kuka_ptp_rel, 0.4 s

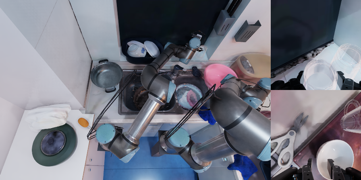R joints -136 -99 -113 -56 77 -187, 213 -716 74, -15 -19 -97, -61 -76 24, 36. L joints -123 -157 -32 -37 92 -182, 798 -455 89, 60 -34 -73, -50 -87 0, 68. Camera -168 42 1004, 48 1 -87, 4 -100 1

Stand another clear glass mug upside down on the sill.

R: GRIP(36.2)
L: PTP_REL {A1 0.00, A2 -0.37, A3 -0.22, A4 0.61, A5 0.00, A6 0.00}
L: GRIP(27.1)
